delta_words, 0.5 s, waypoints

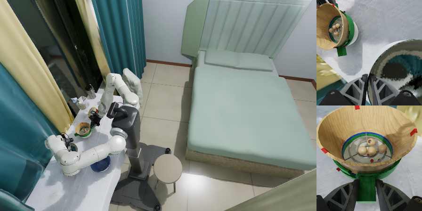R -668 1446 897, -61 68 -40, -55 1 84, 24. L -764 1316 645, -7 92 39, 34 39 -86, 3. Camera 1519, 0 78 63, 100 0 0

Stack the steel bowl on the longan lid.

R right 0 close 24 L left 4 down 36 near 69 tipnear 16 tipright 6 close 3
